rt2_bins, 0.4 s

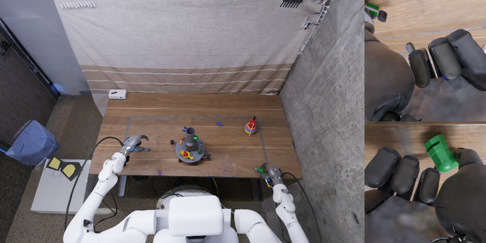R 362 -471 32, 25 28 -93, -76 65 -1, 25, tips -48 -148 230, -47 -180 231, -22 -142 136, 2 -144 130, 17 -149 127. L 478 274 209, 8 -45 -89, 96 27 -5, 58, tips -79 136 216, -78 204 217, -40 150 120, -16 154 117, 1 158 112. Camera -108 40 1402, 54 1 -84, -1 -100 -2

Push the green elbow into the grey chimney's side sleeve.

0 128 128 147 128 128 127 255 128 128 128 128 128 128 128 128 128 128 128 128 128 128 128 128 128 128 128 128 128 94 128 128 128 128 128 128 128 128 128 128 128 128 128 128 128
